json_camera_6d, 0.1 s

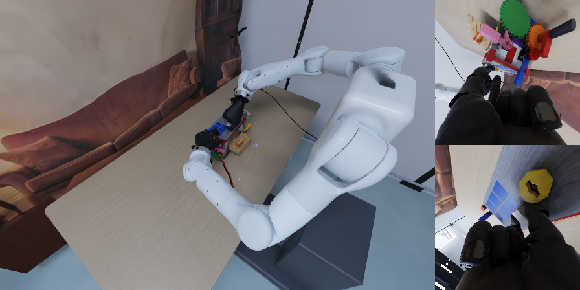R 60 -101 1032, -1 66 75, 58 -61 54, 24, tips 9 -132 188, 7 -164 190, -6 -136 119, 4 -135 105, 26 -135 103. L 8 -35 939, 80 -9 59, -42 -79 45, 28, tips 15 134 191, 18 173 189, -2 143 106, 14 142 90, 40 133 86. Camera 843, 0 -67 -75
{"right": {"position": [0.060, -0.101, 1.032], "rotation": [-0.815, -0.442, 0.375, 0.579, -0.608, 0.542], "gripper": 0.024, "thumb": [0.009, -0.132, 0.188], "index": [0.007, -0.164, 0.190], "middle": [-0.006, -0.136, 0.119], "ring": [0.004, -0.135, 0.105], "little": [0.026, -0.135, 0.103]}, "left": {"position": [0.008, -0.035, 0.939], "rotation": [-0.419, 0.608, 0.674, -0.420, -0.788, 0.450], "gripper": 0.028, "thumb": [0.015, 0.134, 0.191], "index": [0.018, 0.173, 0.189], "middle": [-0.002, 0.143, 0.106], "ring": [0.014, 0.142, 0.090], "little": [0.040, 0.133, 0.086]}}

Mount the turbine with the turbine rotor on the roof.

{"right": {"position": [0.061, -0.100, 1.030], "rotation": [-0.815, -0.439, 0.377, 0.579, -0.608, 0.543], "gripper": 0.026, "thumb": [0.010, -0.133, 0.188], "index": [0.007, -0.163, 0.190], "middle": [-0.006, -0.136, 0.119], "ring": [0.004, -0.135, 0.105], "little": [0.026, -0.135, 0.103]}, "left": {"position": [0.009, -0.035, 0.939], "rotation": [-0.419, 0.608, 0.674, -0.419, -0.788, 0.450], "gripper": 0.030, "thumb": [0.016, 0.134, 0.191], "index": [0.019, 0.172, 0.188], "middle": [-0.002, 0.143, 0.106], "ring": [0.014, 0.142, 0.090], "little": [0.039, 0.133, 0.086]}}
